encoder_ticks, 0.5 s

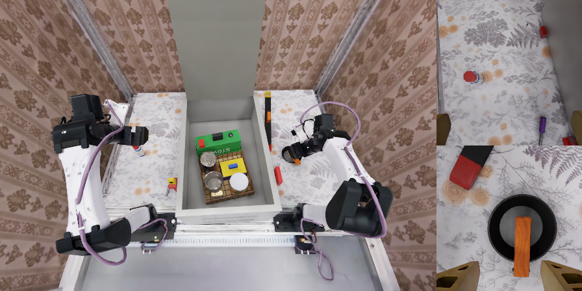R joints -11 77 55 -50 -11 -31, 287 -324 110, 34 14 -93, 38 -92 0, 47. L joints 10 67 89 -78 12 17, 258 330 304, 57 -7 -82, -13 -99 0, 92. Camera -108 3 845, 50 3 -87, 0 -100 -3
1918,2923,2677,1479,1921,1698,47,2162,2815,3066,1157,2183,2241,92

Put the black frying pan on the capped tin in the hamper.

1896,2953,2640,1539,1919,1696,46,2162,2815,3066,1157,2183,2241,93
